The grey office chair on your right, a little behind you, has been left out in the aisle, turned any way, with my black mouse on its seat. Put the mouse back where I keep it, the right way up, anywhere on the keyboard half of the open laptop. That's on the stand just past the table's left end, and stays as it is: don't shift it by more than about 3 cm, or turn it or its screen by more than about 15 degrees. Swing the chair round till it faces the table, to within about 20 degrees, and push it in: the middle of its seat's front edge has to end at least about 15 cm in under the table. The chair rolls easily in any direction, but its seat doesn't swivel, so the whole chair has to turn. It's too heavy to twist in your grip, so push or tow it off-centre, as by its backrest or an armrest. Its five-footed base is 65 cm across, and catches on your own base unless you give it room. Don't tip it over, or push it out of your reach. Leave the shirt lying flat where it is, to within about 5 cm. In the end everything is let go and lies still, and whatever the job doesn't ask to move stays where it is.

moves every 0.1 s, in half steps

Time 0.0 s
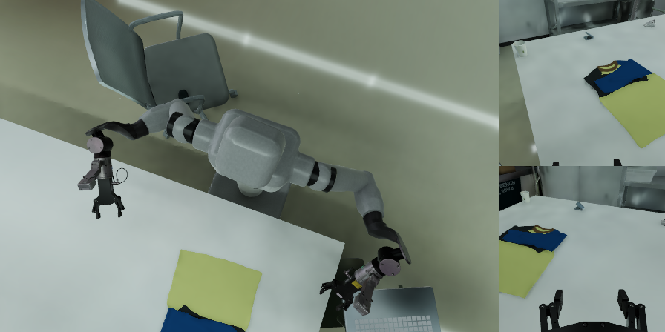C580 R373777244506529405400500493071e427789352 L570775174442557441427498569070e608782278

R497490528
R497478556501500502500
R493476567
R494488558510506511500e512458560
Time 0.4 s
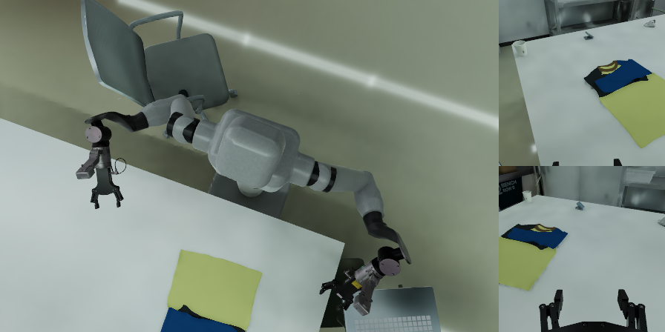C580 R372773254505530405400498494071e429786357 L570775174442557441427498569070e608782278

R492498550516508521500e514448568
R498520547525506526500
R497532546526506528500
R500544548525502526500
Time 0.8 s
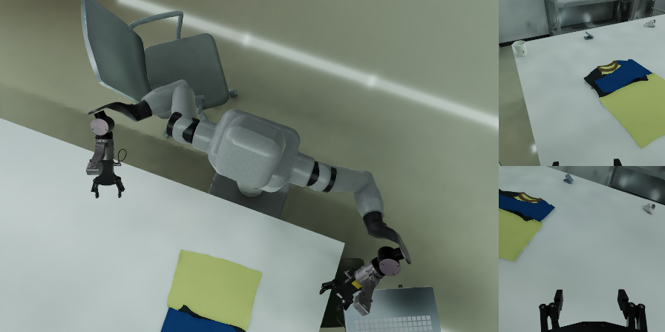C580 R371776263495543410402482497071e433779367 L570775174442557441427498569070e608782278

R501552550524500524500e532448551
R502538537517500514500e521450545
R504542538518498511500
R503550545520496515500
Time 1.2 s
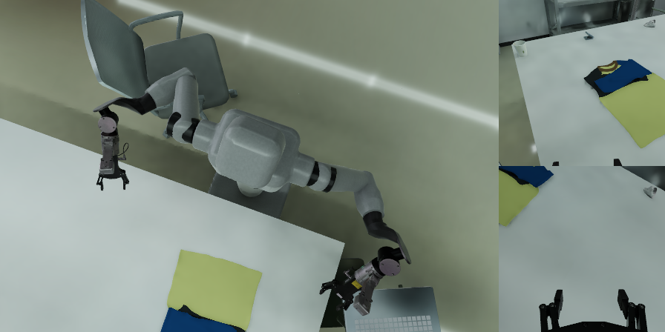C580 R371786272488556418406468492071e439770375 L570775174442557441427498569070e608782278

R504552547519496513500
R508552545518494511500e522458528
R508554547520492510500e520452528
R507560554523492511500
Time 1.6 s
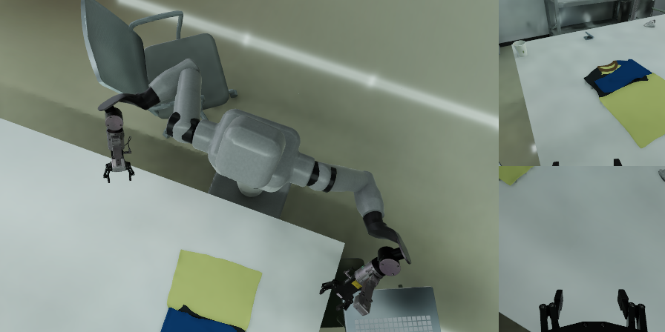C580 R372796282486565426410460482071e443763380 L570775174442557441427498569070e608782278

R504538533512496508500
R506536532511496504500
R507548543517492508500
R509556553519490507500e516468515
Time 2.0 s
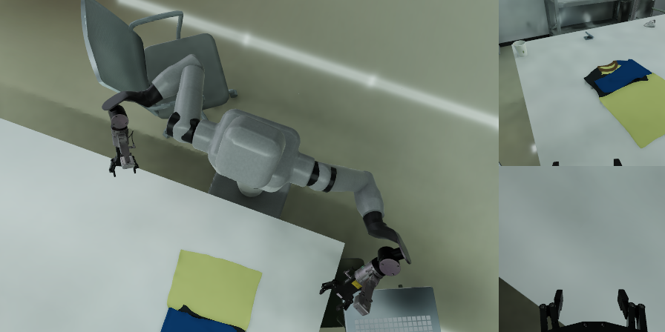C580 R373805290485572432414457473071e447759382 L570775174442557441427498569070e608782278

R509536533512494503500e510476511
R509538538512494503500
R512546545516490506500
R512552554518490505500
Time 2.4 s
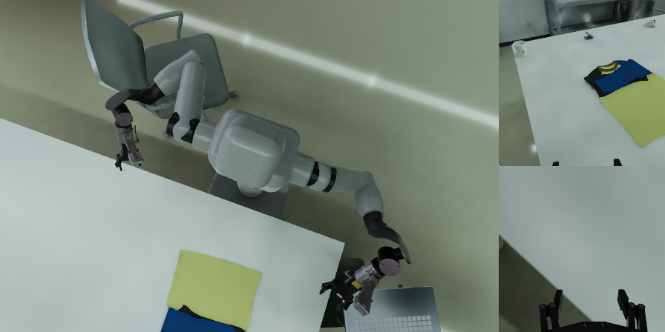C580 R375814299486578439418457463071e449755383 L570775174442557441427498569070e608782278

R510534535512492503500
R510534537512492501500
R515542546515488504500e514504498
R515550557519488502500e517506499
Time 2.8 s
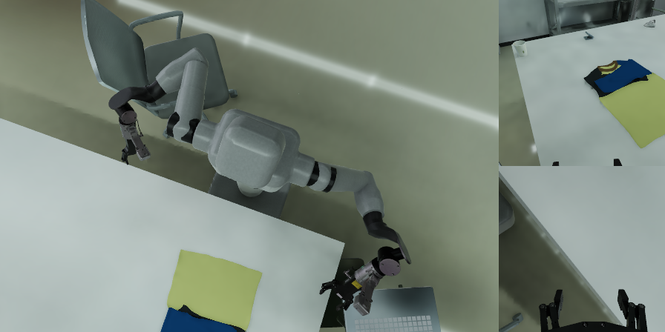C580 R377822308488584447422459452071e451753384 L570775174442557441427498569070e608782278

R511530533511492499500
R513528534511490499500
R518540549516486501500
R520546557518486501500
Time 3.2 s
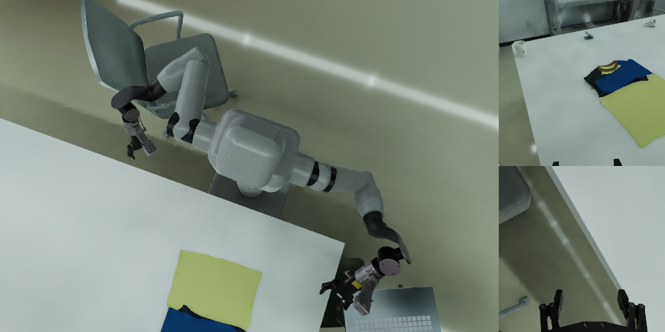C580 R380829317492589455427464441071e452752384 L570775174442557441427498569070e608782278

R515530537511492499500e512506497
R516526539513490499500e512508497
R520532548515484500500
R524538557517484499500
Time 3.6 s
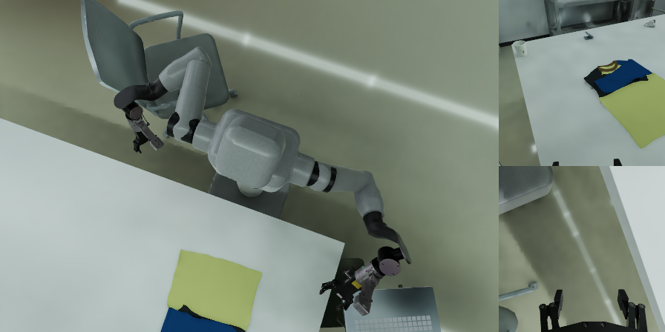C580 R383836326496593465434471431071e454752384 L570775174442557441427498569070e608782278

R516524534510492498500
R519520535512490497500
R525526550516484497500
R527530558518484496500e506500499
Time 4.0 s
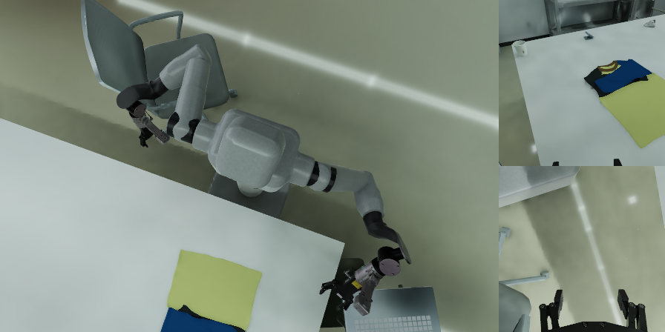C580 R387840334500596473439478424071e454750385 L570775174442557441427498569070e608782278

R529526557519482493500e506502499
R533524557518482492500
R528522551515484493500
R532518556516482492500
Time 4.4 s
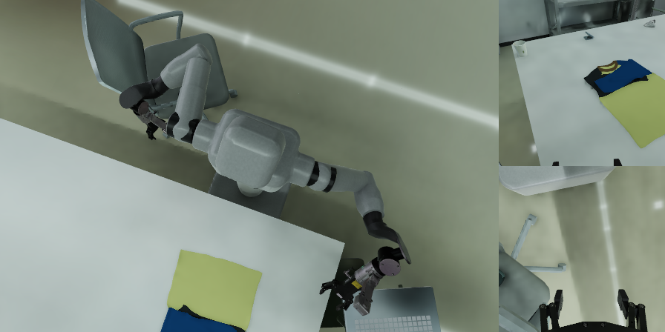C580 R393846348507599487450493413071e454749385 L570775174442557441427498569070e608782278

R536516558520480491500
R530512550516484492500
R532508549516482491500e505494502
R539506557519480489500e505492502
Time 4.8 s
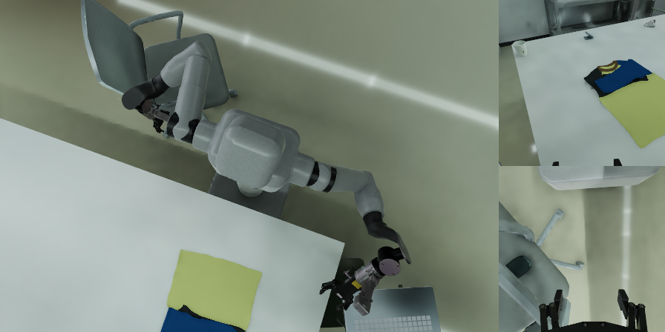C580 R400848359514599502463507407071e454746386 L570775174442557441427498569070e608782278

R533504547516484491500
R535500548516484491500
R539498557519480489500
R535498543515484489500
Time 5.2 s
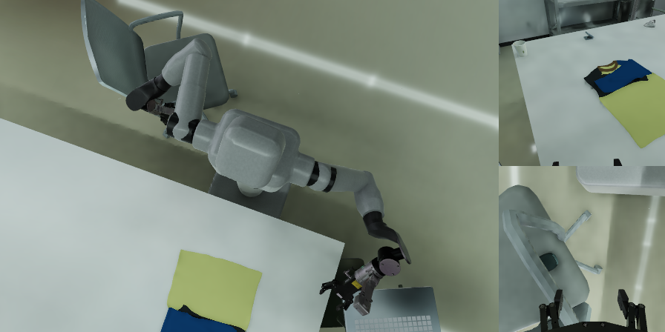C580 R406848368519597515475519405071e455743386 L570775174442557441427498569070e608782278

R535494543515484489500
R541488551518480487500
R535490541515484489500
R535490541515484489500
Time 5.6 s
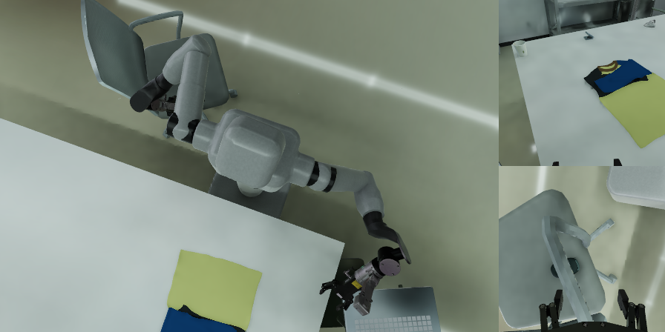C580 R414846378525592529489532406071e455739387 L570775174442557441427498569070e608782278

R539490550516482488500
R534492540513486490500
R526502532506494495500
R521510532503496497500
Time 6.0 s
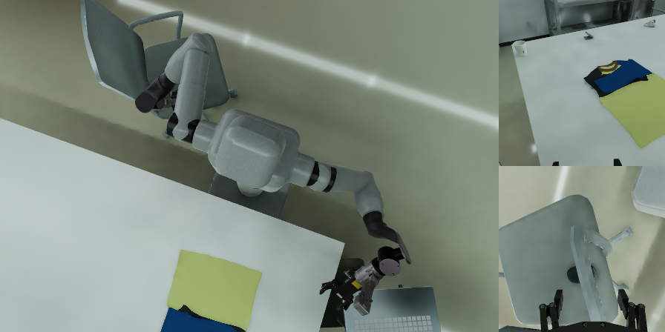C580 R419845387527588538499540408071e456737387 L570775174442557441427498569070e608782278

R521512530
R515510522
R510506513
R509506509
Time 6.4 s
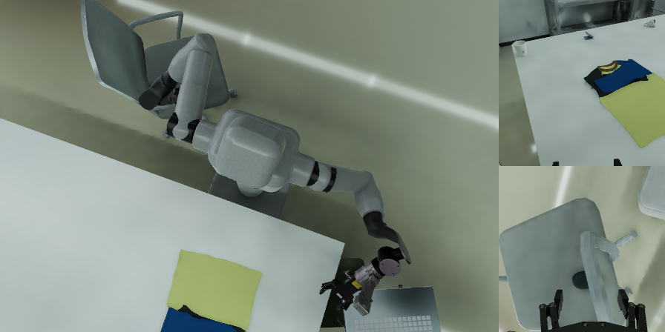C580 R422847391527588539500540408071e459737387 L570775174442557441427498569070e608782278

R507508510
R507508510
R506508508
R508508507
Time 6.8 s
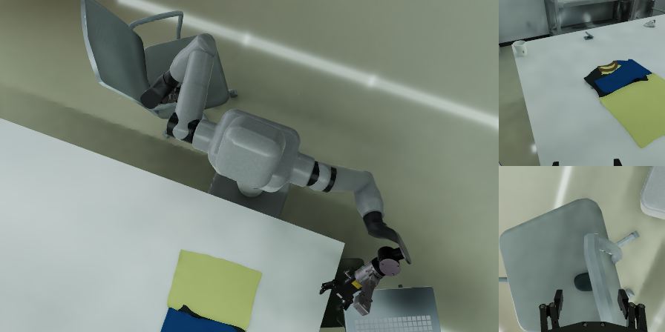C580 R423848393527588539500540408071e460738387 L570775174442557441427498569070e608782278

R508506507
R505506506
R504506505
R503504501
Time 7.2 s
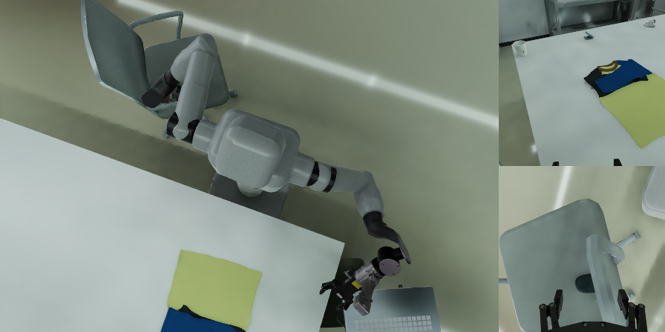C580 R423849395527588539500540408071e461738386 L570775174442557441427498569070e608782278

hold
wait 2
R513520494499498498500
R524538489497498499500
R525546493
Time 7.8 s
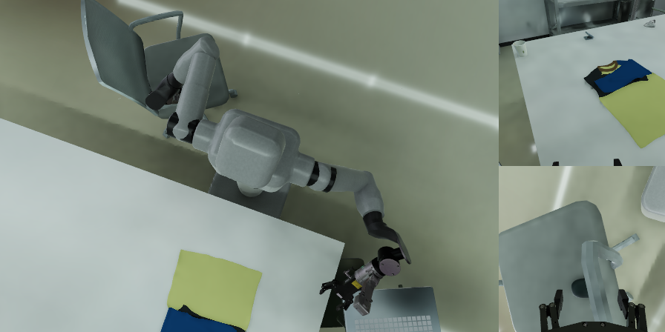C580 R426854394527588538501540408071e461741386 L570775174442557441427498569070e608782278

R522548501497500499500
R516542506
R513536505e487508500
R507524506e484500503
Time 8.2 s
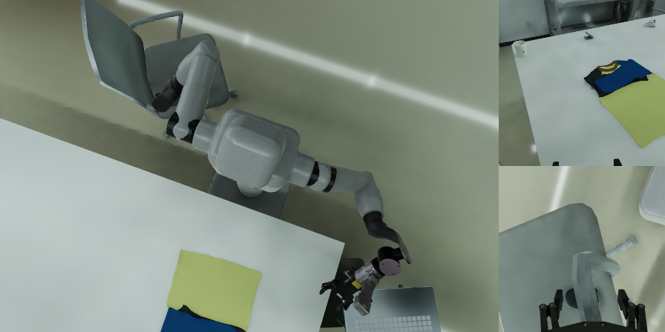C580 R429862395527589537501538408071e461745385 L570775174442557441427498569070e608782278

R505514506
R502506504500500500460
R500502500500500500460
R498500501500500500460
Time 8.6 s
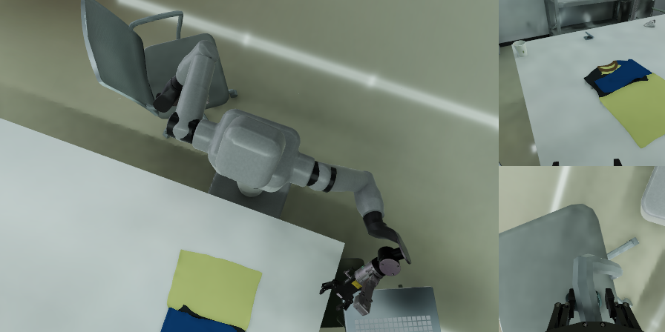C580 R430863396528588538501539408034e460745386 L570775174442557441427498569070e608782278

R497500499500500500461
R498502492498500501472
R498502492498500501473
R499502494498500501473
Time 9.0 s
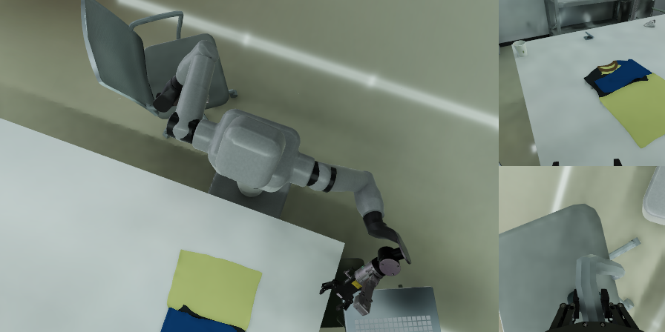C580 R430863396528588538501539408027e460745386 L570775174442557441427498569070e608782278

R498500496498500501474
R493500490496502502490
R486500484495502503490
R475500474491502504490
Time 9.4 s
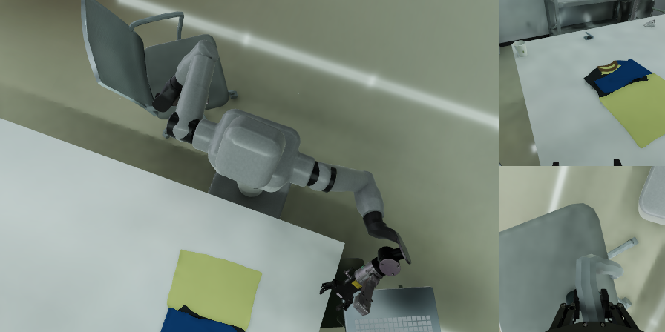C580 R429863394527589536500537407026e460745386 L570775174442557441427498569070e608782278

R464502466489504505490
R451502456488504508490
R442500452484506509490
R436500452484506509490
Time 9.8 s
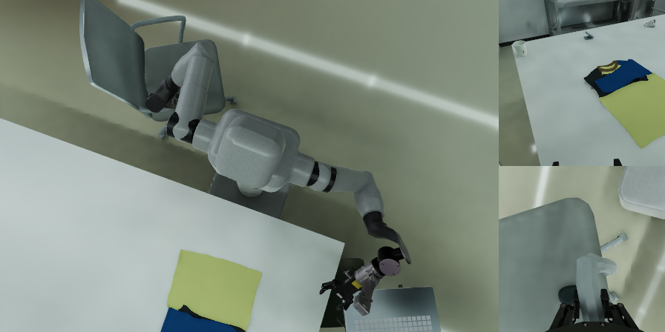C580 R420863386525593526495528404026e457747385 L570775174442557441427498569070e608782278

R434500453484508509490
R449500466491506509490
R447500472491506509490
R442498470488508508490
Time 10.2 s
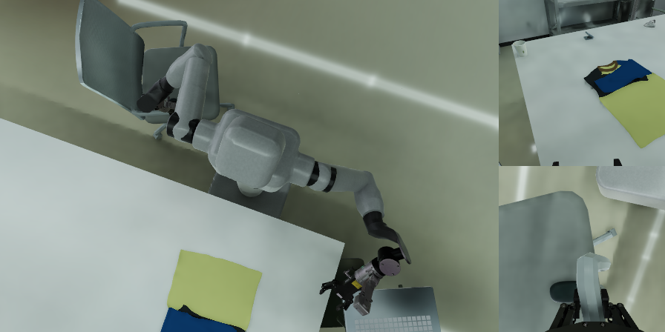C580 R410863378521596516489519402026e453749385 L570775174442557441427498569070e608782278

R444498473491506509490
R440498470491506509490
R437498469491510509490e463506497
R444498475494508507490e466504498
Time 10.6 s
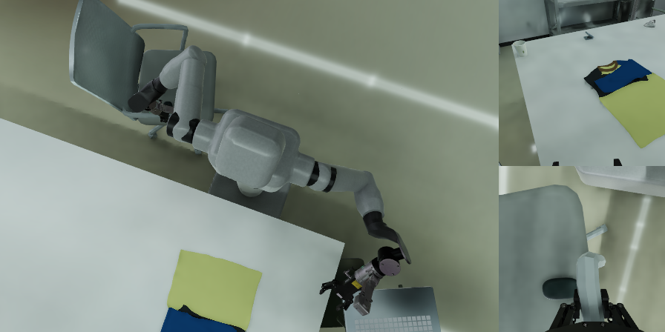C580 R399863371517598508483511402025e448752385 L570775174442557441427498569070e608782278

R442498474494508507490
R438498471493510508490
R444498475495508509490
R444498469495508509490
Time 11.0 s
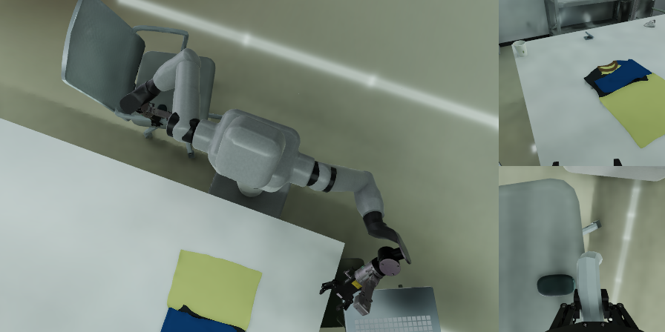C580 R389863365513599503477506403025e442754383 L570775174442557441427498569070e608782278

R442498465494510507490
R446498470496508506490e464506493
R446498463496508506490e463506491
R444500460496510506490
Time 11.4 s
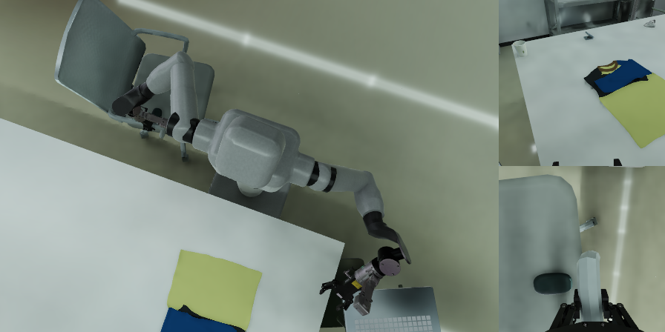C580 R380863359510599500471503404025e436756382 L570775174442557441427498569070e608782278

R452500467496508506490
R456498467495506504490
R462498471497506503490
R462498476498506505490
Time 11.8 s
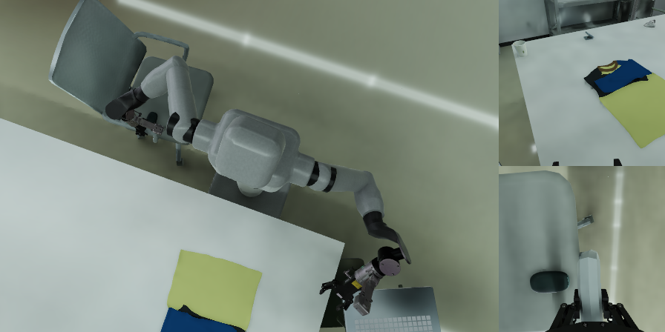C580 R371863352506600497465499406025e431759379 L570775174442557441427498569070e608782278

R469498477497506503490
R477498484
R481498487499502503490
R482498489
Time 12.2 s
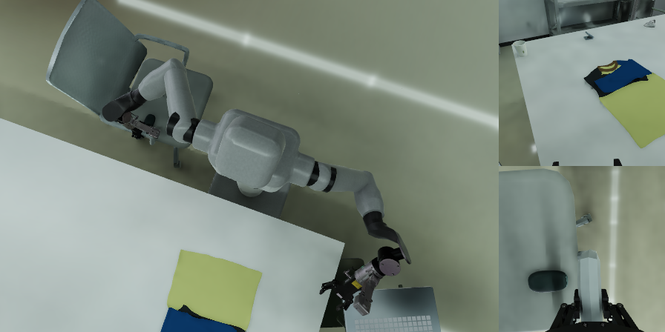C580 R367863348505600495463498407025e428761377 L570775174442557441427498569070e608782278

R484498490499502503490
R485498491
R488498492
R488498492499502503490
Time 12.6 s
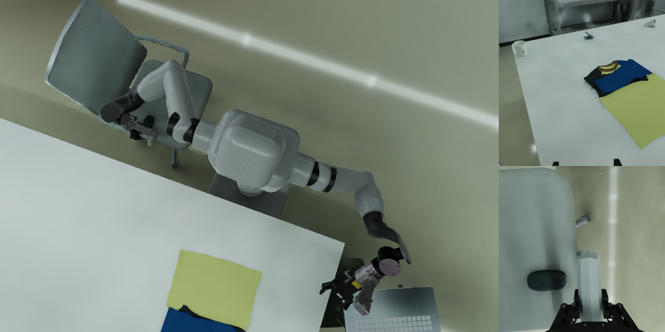C580 R365863347504600495462497408024e427762377 L570775174442557441427498569070e608782278

R488498492
R488498492500502500490
R489498496
R493498499
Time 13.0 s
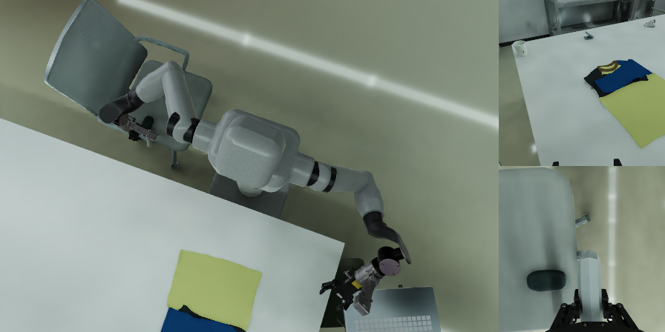C580 R364863346504600495461497408024e426762376 L570775174442557441427498569070e608782278

R496498500
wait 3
R498498501501500502540
R498500501501500502540
R500500504500500500539
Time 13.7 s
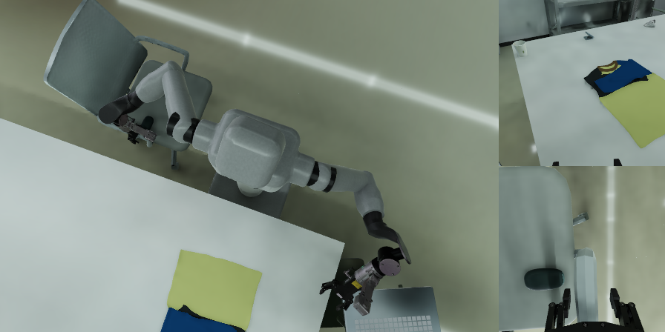C580 R363863345503600494461496408057e426762376 L570775174442557441427498569070e608782278

R503504507502502499519
R504502505500500500506
R503502503
R502502504
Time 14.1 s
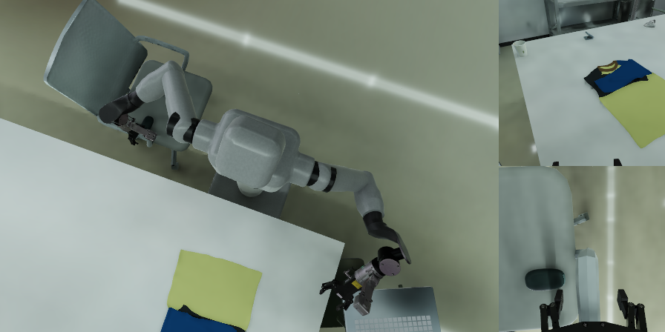C580 R363863345503600494461496408069e426762376 L570775174442557441427498569070e608782278

hold
R501456506
R501410511499502498500
R503398530493506499500
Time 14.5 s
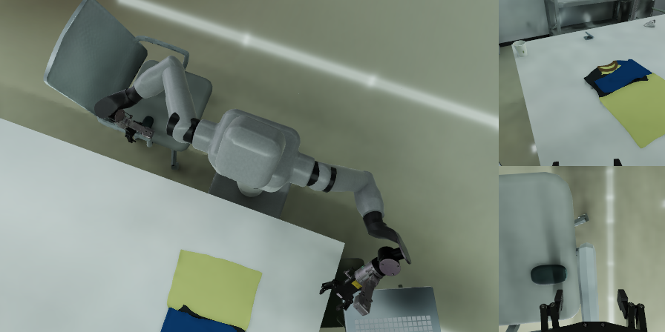C580 R363852346504600492460494409069e428756379 L570775174442557441427498569070e608782278

R509408549486510498500e533432533
R518416569480516494500e541434532
R523418578477518493500
R523420584477520493500
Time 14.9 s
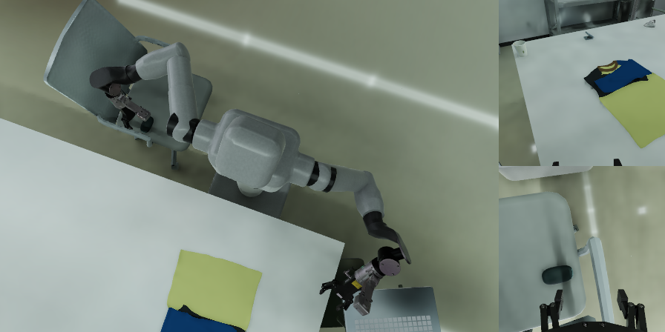C580 R368834357507596474450481416069e435745385 L570775174442557441427498569070e608782278

R523420582477520493500
R512452554488512497500
R502488528
hold
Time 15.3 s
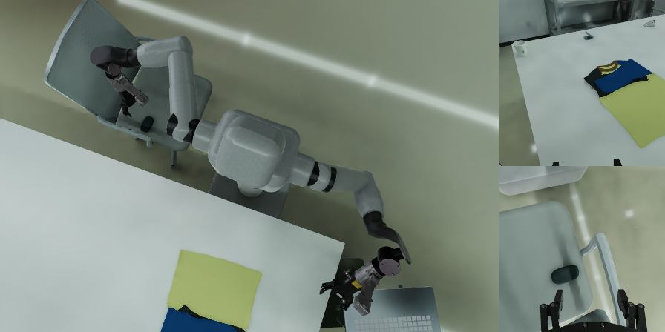C580 R370826366507594466444476421069e438738386 L570775174442557441427498569070e608782278

hold
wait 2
R499502498502500499500e500500500
R500514500504500498500e496500500
R503532503507500497500e488502497
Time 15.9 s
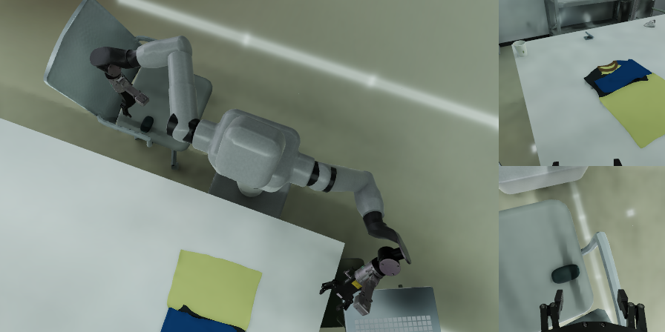C580 R370828366508594467444477421069e437738386 L570775174442557441427498569070e608782278

R507550506513500494500e480506496
R509564509517498494500e475508494
R510574511521496493500e468508493
R510580517523494494500e462508489
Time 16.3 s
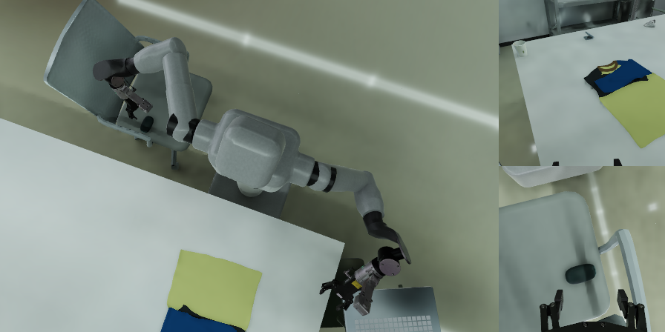C580 R371839369511597479444488418069e433739385 L570775174442557441427498569070e608782278

R506584523526488499500e459510488
R505586531529484502500e458510484
R500584533530478504500e454510482
R490578535532470507500e451510479
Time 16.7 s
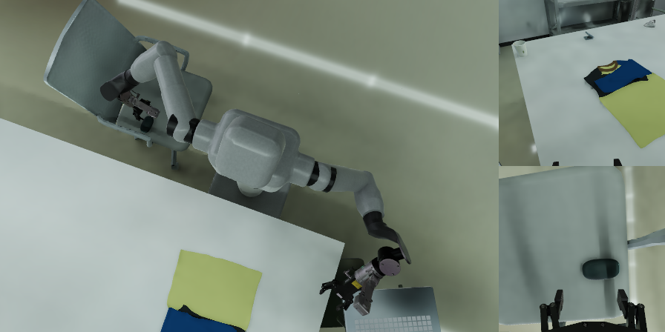C580 R370859376509600504457508410069e423741382 L570775174442557441427498569070e608782278

R479570536529462511500e449508475
R471562533526456512500e448506473
R465554529526450512500e450506473
R459546517521442512500e451504470
